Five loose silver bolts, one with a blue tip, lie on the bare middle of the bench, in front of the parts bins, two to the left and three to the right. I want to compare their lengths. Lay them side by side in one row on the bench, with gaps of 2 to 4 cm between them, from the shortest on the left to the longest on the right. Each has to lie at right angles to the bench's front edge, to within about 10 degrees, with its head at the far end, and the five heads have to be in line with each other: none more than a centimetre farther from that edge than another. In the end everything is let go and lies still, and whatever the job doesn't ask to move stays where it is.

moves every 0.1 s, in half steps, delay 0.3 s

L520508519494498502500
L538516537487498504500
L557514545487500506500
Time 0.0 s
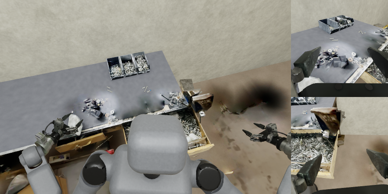C558 R651737352463559571589501546089e625708226 L401739368545528585589497454088e414742231

L558514547489500505500e461478510
L554514540491502505500e458470506
L553520536489502505500
L554518542490498503500
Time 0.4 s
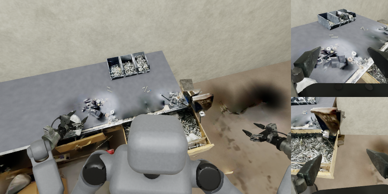C558 R651737352463559571589501546089e625708226 L406742374542535584590496456088e411742233

L557514545492500502500e450478529
L557514545490500503500e437466535
L556522542487500506500
L558518541491500505500
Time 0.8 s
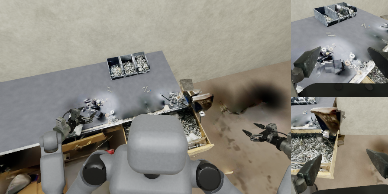C558 R651737352463559571589501546089e625708226 L416746383540543581591495458088e404739237

L557514545492500502500e427448557
L557520544489500503500e419432570
L554524540489500505500
L554522540489500505500
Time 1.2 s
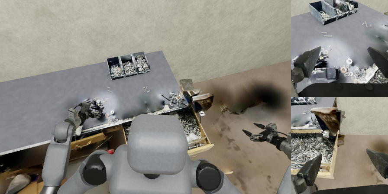C558 R651737352463559571589501546089e625708226 L426749393537549579592495460088e392734246

L555520544489500505500e442440601
L551518543492500507500
L549520544491500505500
L551520545491498505500e469426620
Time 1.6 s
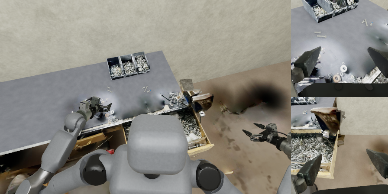C558 R651737352463559571589501546089e625708226 L437753402535556575592494462088e378723263

L545518547492498507500e498500607
L545520547490498507500e518540603
L557512552490498503500
L542506544493498504500
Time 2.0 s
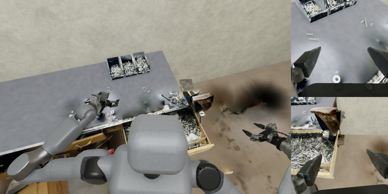C558 R651737352463559571589501546089e625708226 L449758412531563571593495464088e370711288

L539510540491496505500e515478594
L537514541487496506500
L524506530493498506500
L519504528493496506500
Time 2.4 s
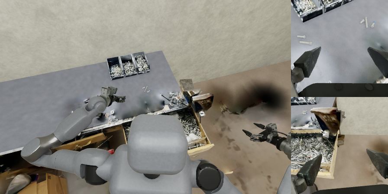C558 R651737352463559571589501546089e625708226 L459761420528569567594495467088e374716307

L524510524489496505500e521468569
L519502521493498504500e515468552
L508502521493496506500
L512506519492496507500
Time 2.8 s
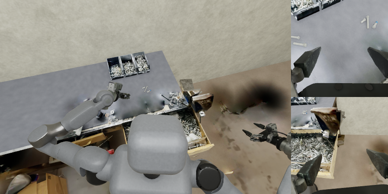C558 R651737352463559571589501546089e625708226 L465764426523575562595496469088e378712322

L515504516493498504500e519472542
L506502515493496504500e515468537
L504502513491496505500
L508500512493496504500
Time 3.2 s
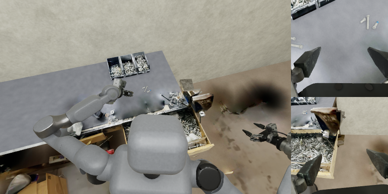C558 R651737352463559571589501546089e625708226 L469765429520580557596497471088e382708332

L503500511495498504500
L505502509495498504500e512462528
L505502509493496506500e518460532
L505500511492496507500
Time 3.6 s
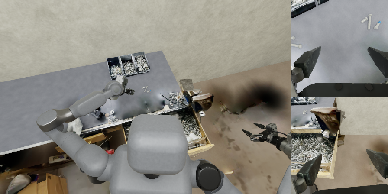C558 R651737352463559571589501546089e625708226 L470765431516583553597498474088e385704339

L500500508495498504500
L496498507
L498500501
hold
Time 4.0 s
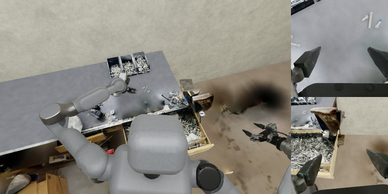C558 R651737352463559571589501546089e625708226 L472766432513586549597500476088e388699344

hold
hold
L524510510499508502486
L549520519495516504486
L557524525493518506475e550434556
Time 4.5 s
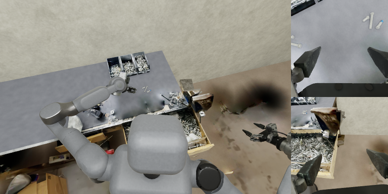C558 R651737352463559571589501546089e625708226 L471766433512587548597500476088e389698344

L548522529496518507482e555428552
L548522529495518506474
L547524530495518506482
L549524531495518506474e571444543
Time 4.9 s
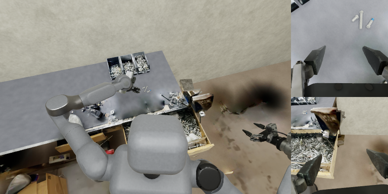C558 R651737352463559571589501546089e625708226 L481769435515588544594501466072e395691352

L549524531496518507482e579444541
L543522533498518507489
L542522529497516505500
L520514519499508502500
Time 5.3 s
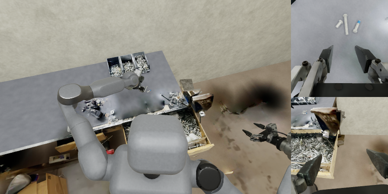C558 R651737352463559571589501546089e625708226 L495775440519591537587501451039e410680362

L518512518499510502500
L524516518497516503500e555474515
L519510515499512502500e549470510
L508506519501510502500
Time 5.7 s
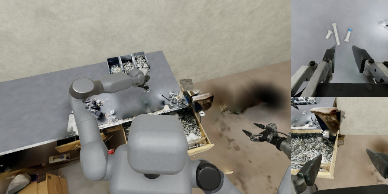C558 R651737352463559571589501546089e625708226 L503779444521592533581502442033e422674368

L510508514499512502500
L513510509498510501500e542482506
L511510507498510501500e543476506
L502506512499512504500
